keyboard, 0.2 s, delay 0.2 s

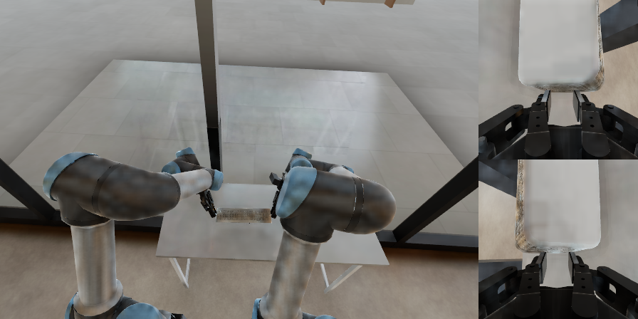R 179 905 523, -37 78 -51, 0 55 83, 28. L -94 907 523, 42 73 -54, 0 -60 -80, 28. Camera 1003, 2 73 68, 100 -3 0

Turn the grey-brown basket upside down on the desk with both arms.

R> a1 f2 s7 i8 L> a1 f3 s7 i8
